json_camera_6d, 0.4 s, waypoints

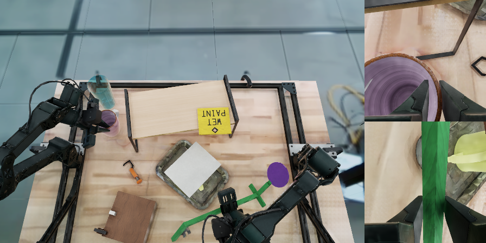R 143 302 925, -30 -4 95, -24 -96 -11, 20. L -290 28 1035, 67 27 69, 4 91 -40, 10. Camera 1072, -1 -43 -91
{"right": {"position": [0.143, 0.302, 0.925], "rotation": [-0.924, 0.266, -0.276, -0.244, -0.963, -0.112], "gripper": 0.020}, "left": {"position": [-0.290, 0.028, 1.035], "rotation": [0.738, -0.300, -0.605, 0.042, 0.915, -0.402], "gripper": 0.010}}

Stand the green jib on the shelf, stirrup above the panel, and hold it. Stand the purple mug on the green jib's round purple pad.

{"right": {"position": [0.114, 0.251, 0.881], "rotation": [-0.888, 0.312, -0.339, -0.406, -0.878, 0.256], "gripper": 0.009}, "left": {"position": [-0.290, 0.028, 1.035], "rotation": [0.738, -0.300, -0.604, 0.042, 0.915, -0.402], "gripper": 0.000}}
